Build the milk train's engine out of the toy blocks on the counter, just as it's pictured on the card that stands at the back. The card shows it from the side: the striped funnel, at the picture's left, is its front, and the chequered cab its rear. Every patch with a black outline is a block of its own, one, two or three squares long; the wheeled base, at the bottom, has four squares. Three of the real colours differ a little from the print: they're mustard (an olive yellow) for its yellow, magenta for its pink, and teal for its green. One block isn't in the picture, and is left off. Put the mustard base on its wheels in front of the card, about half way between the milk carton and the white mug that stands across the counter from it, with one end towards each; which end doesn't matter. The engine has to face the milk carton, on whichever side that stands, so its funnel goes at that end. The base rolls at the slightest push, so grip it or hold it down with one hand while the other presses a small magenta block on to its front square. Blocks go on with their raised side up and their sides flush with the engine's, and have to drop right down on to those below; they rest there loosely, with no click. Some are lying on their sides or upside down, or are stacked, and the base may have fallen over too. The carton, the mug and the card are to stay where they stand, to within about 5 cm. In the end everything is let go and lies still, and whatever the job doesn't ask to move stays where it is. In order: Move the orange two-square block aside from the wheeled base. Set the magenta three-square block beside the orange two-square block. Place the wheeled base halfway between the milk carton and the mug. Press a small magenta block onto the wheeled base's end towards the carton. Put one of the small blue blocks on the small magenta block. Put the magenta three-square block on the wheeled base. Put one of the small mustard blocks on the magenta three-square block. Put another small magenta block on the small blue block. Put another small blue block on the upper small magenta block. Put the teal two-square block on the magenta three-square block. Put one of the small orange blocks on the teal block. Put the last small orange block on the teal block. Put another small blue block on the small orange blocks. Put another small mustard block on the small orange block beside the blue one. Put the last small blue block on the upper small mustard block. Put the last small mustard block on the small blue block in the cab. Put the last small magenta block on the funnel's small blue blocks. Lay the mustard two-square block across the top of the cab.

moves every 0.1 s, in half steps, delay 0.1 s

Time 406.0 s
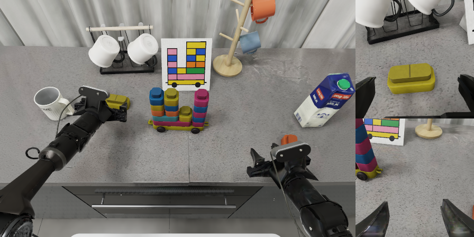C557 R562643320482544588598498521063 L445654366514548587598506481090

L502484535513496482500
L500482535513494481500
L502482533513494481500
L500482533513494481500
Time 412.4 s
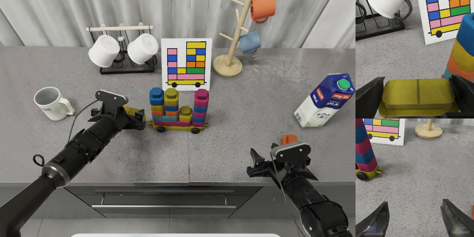C557 R562643320482544588598498521063 L467644350525551582596500471070

L522494450490496516490
L535476441491494520490
L542438446499486520490
L538408462510478517490
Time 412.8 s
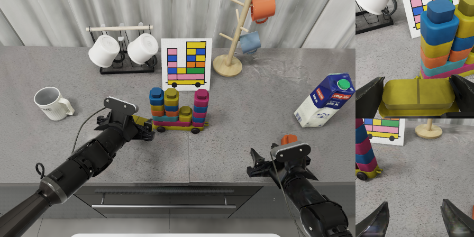C557 R562643320482544588598498521063 L475638339524555580595502470070

L531396493516470510490
L527392517519464507490
L530406546517462504490
L536426564516460502490
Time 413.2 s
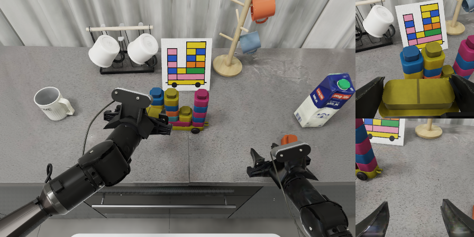C557 R562643320482544588598498521063 L485616337517545587598499481070

L522470563511468507490
L504504550506474510490
L490522541503480513490
L485522536503482513490
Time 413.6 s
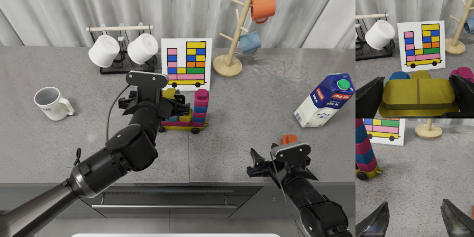C557 R562643320482544588598498521063 L492612343512543589599494489070

L483518535505484514490
L483514535505484514490
L483514535505484514490
L482512533507486514490
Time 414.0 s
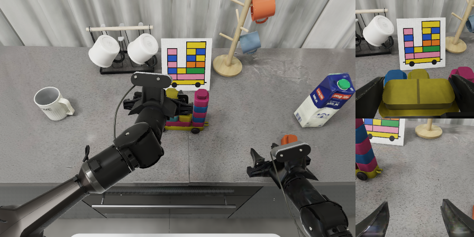C557 R562643320482544588598498521063 L493615345511545589599493491070

L478508530507486514490
L477504525507488514490
L478504523506488516490
L478504523506488516490
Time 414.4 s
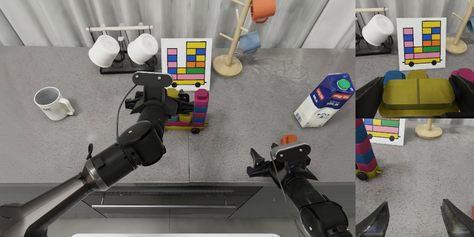C557 R562643320482544588598498521063 L493615346511545589599492491070

L478504523506488516490
L477502519507488514490
L479498511506490510490
L484496506502494507490
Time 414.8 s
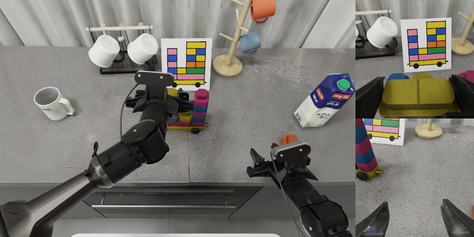C557 R562643320482544588598498521063 L492616348506543590600498495070

L491498502
hold
hold
hold
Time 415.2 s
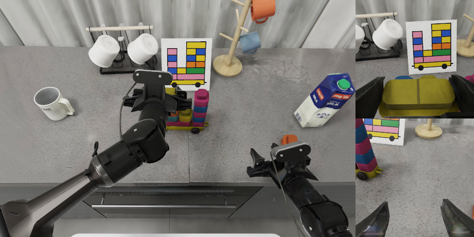C557 R562643320482544588598498521064 L491616349504543590600499497070

hold
L504500519502500500490
L504500536
L502500533
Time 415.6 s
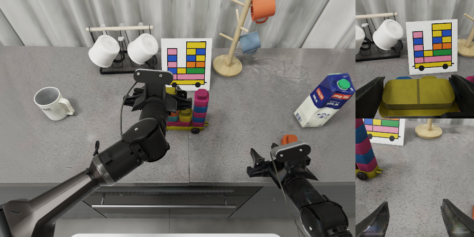C557 R562643320482544588598498521064 L490616351502543590600500498070

L505498532502500499490
L507498529
L510496527
L508496516
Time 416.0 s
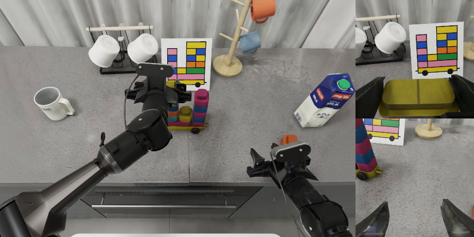C557 R562643320482544588598498521064 L490617356500542591600502499070

L509496513
L507494512501504494490
L506494516501502494490
L507494512501502494490
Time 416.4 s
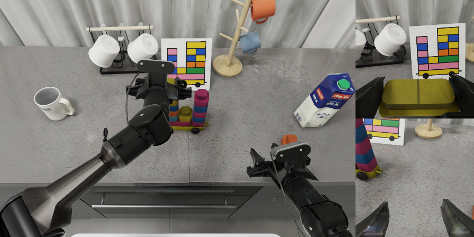C557 R562643320482544588598498521064 L490617359499541591600502500070

L505500503501504494490
L505504497502504492490
L503504495502504492490
L501496494504504493490
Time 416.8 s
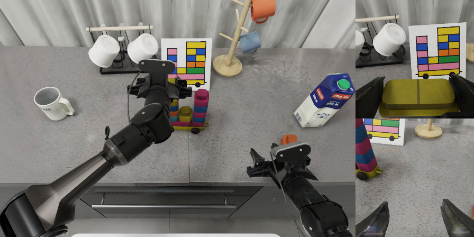C557 R562643320482544588598498521064 L490620360500542591600502499070

L501488494504502493490
L499484494504502493490
L499482494504502493490
L499482494503502495490
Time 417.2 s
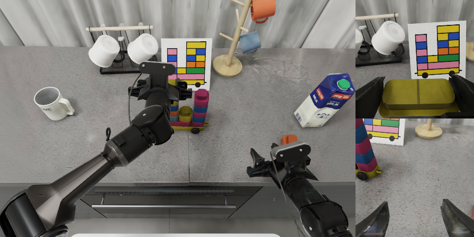C557 R562643320482544588598498521064 L491620360500542591600501499070

L499486494501502494490
L499492496
hold
hold
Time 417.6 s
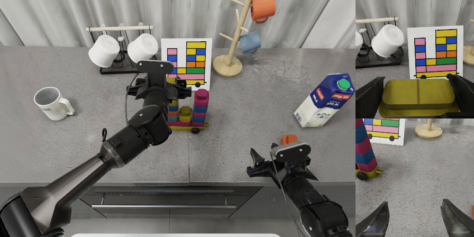C557 R562643320482544588598498521064 L490618360502540592600499498070

L502504500
hold
L502510500
L503516503498500501490
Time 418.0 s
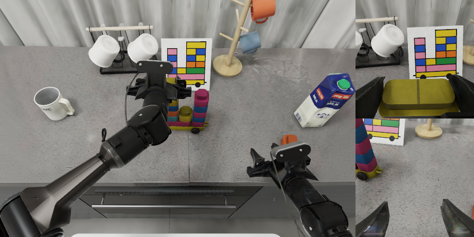C557 R562643320482544588598498521064 L490618359502540591600499498070

L505518505497500503490
L505520505
L505520505
L503524505
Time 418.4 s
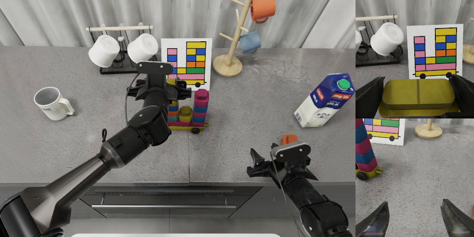C557 R562643320482544588598498521064 L491619359502541591600498498070

L501524502
L501520504
L501512504
L501506504
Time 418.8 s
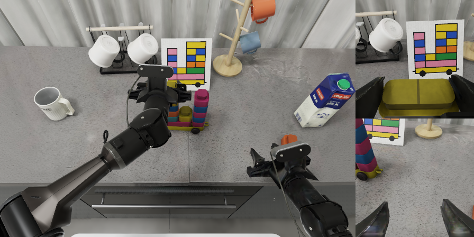C557 R562643320482544588598498521064 L491622359502542591600498498070

L501506504
L499506504
L501506502
L501506502
L500506502
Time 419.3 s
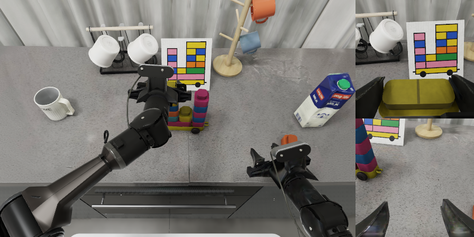C557 R562643320482544588598498521064 L491622360502541591600499498070

L500506500
L500504500
L500504500
L500504500
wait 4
L500502500500500500521
L500502500500500500521
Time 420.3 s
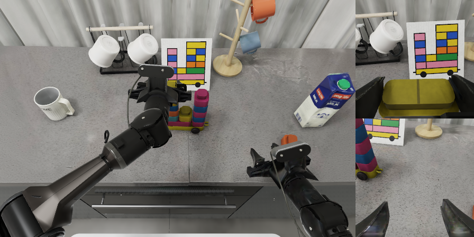C557 R562643320482544588598498521064 L491622360502541591600500498073

L500494500500500500517
L500480500
L499464485
L499448471
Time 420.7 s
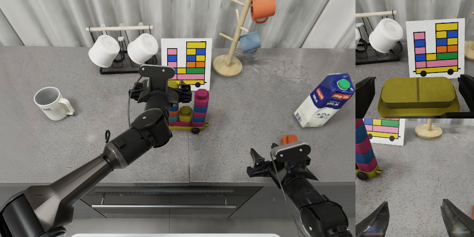C557 R562643320482544588598498521064 L491622360502542591600501498090

L470458456496504501500
L448466444489510503500
L453474456491510502500
L447496462491510504500
